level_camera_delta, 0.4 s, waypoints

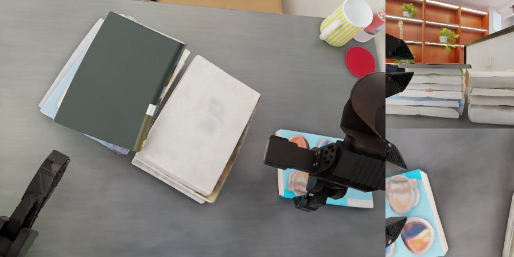R 408 691 105, 19 98 2, 28 -7 96, 74. L -69 619 109, 42 0 91, 0 100 0, 21. Camera 733, 23 94 27, 97 -24 0

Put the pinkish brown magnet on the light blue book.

R498481502500500500502 L500500500500500500501
